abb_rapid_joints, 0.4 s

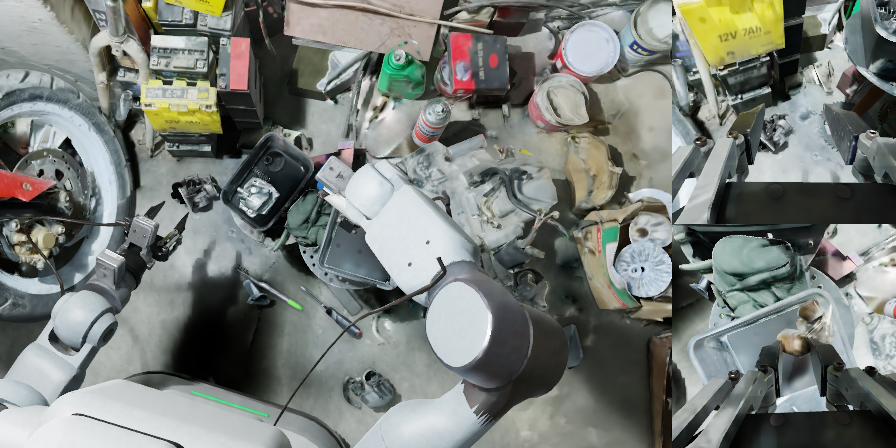R joints 61 71 -125 100 98 -28 -18, 452 -125 345, 4 11 -99, 94 -34 0, 24. L joints 102 -69 -28 -128 -20 33 -7, 367 209 278, 79 -12 -61, -14 -99 2, 51. Camera 256 -147 1624, 13 3 -99, 29 -96 0
T_ROB_R: MoveAbsJ [61.0,71.2,-125.0,100.3,98.4,-28.4,-18.5], vmax, fine, tool0;
T_ROB_R: g_MoveTo 23.6;
T_ROB_L: MoveAbsJ [102.3,-69.0,-28.4,-128.2,-19.6,32.9,-7.0], vmax, fine, tool0;
T_ROB_L: g_MoveTo 51.0;

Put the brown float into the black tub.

T_ROB_R: MoveAbsJ [59.8,82.9,-116.7,94.0,109.6,-34.4,-16.2], vmax, fine, tool0;
T_ROB_R: g_MoveTo 0.0;
T_ROB_L: g_MoveTo 49.8;
